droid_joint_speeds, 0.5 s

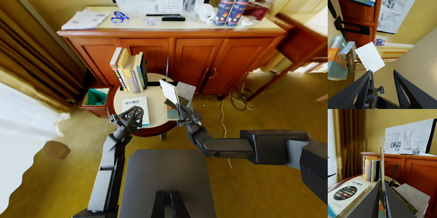R joints -28 35 94 -112 -38 -57 -33, 452 -45 199, 82 50 27, 50 -86 8, 8. L joints -25 -3 3 113 109 -11 -37, 412 137 210, 80 -52 29, -17 27 95, 53. Torso joints 175. Base. Camera 218 28 565, 49 -1 -87, 0 -100 1

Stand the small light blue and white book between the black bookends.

[0.44, -0.29, -0.63, -0.12, -0.84, 0.67, -0.43, 1.00, -0.03, 0.00, -0.03, 0.00, 0.00, 0.00, 0.04, 0.45, 0.000, 0.000, 0.000, 0.000]
